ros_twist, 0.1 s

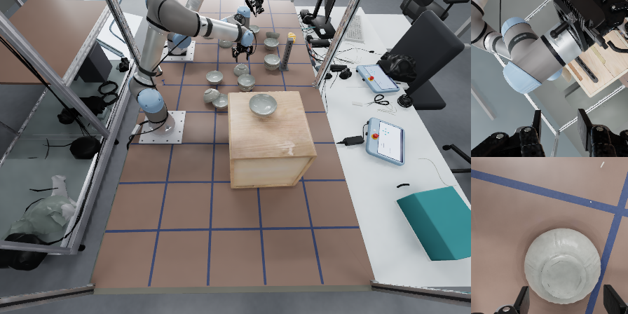R 491 139 96, 0 0 -100, 96 27 0, 74. L 572 304 345, -21 -98 3, 60 -15 -79, 40. Camera 415 -1128 997, 2 48 -88, 100 -1 2

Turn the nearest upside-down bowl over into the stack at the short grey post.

right_twist: {linear: {x: -0.001, y: -0.001, z: -0.039}, angular: {x: 0.00, y: 0.00, z: 0.00}}
right_gripper: {position: 0.075}
left_twist: {linear: {x: 0.000, y: 0.000, z: 0.000}, angular: {x: 0.00, y: 0.00, z: 0.00}}
left_gripper: {position: 0.040}
